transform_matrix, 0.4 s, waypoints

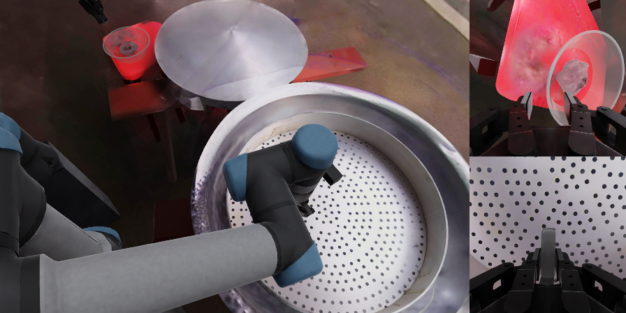R 492 -351 160, 0 0 -100, -13 -99 0, 16. L 489 693 103, 12 -44 -89, 23 -86 46, 37. Camera 228 -459 864, 31 37 -88, 77 -64 0
right matrix: 0.991 -0.132 0.001 0.492 -0.132 -0.991 0.004 -0.351 0.000 -0.004 -1.000 0.160; gripper: 0.016
left matrix: 0.966 0.229 0.119 0.489 0.257 -0.858 -0.444 0.693 0.000 0.460 -0.888 0.103; gripper: 0.037

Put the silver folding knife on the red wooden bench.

right matrix: 0.991 -0.132 -0.003 0.477 -0.132 -0.991 0.006 -0.194 -0.004 -0.005 -1.000 0.207; gripper: 0.000
left matrix: 0.967 0.228 0.118 0.489 0.256 -0.859 -0.443 0.693 0.001 0.458 -0.889 0.103
